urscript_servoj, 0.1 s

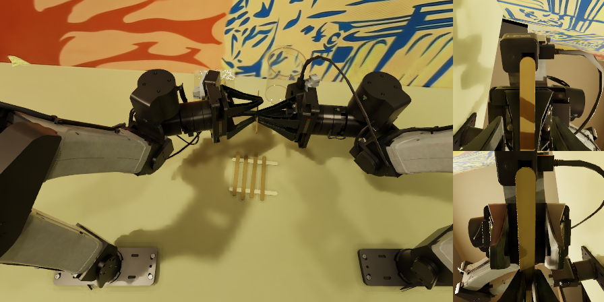R joints 31 94 31 60 -53 99, 255 0 178, 10 99 -4, -21 -1 -98, 8. L joints -29 93 30 58 49 -98, 276 14 173, 22 -97 -6, 21 -1 98, 35. Camera -13 70 587, 43 0 -90, 0 -100 1
servoj([0.5412, 1.6475, 0.5396, 1.0465, -0.9281, 1.7322]) # right
rq_move(234) # right
servoj([-0.5020, 1.6264, 0.5281, 1.0101, 0.8476, -1.7141]) # left
rq_move(165) # left

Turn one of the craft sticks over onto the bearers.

servoj([0.5412, 1.6380, 0.5470, 1.0456, -0.9474, 1.7350]) # right
rq_move(245) # right
rq_move(167) # left
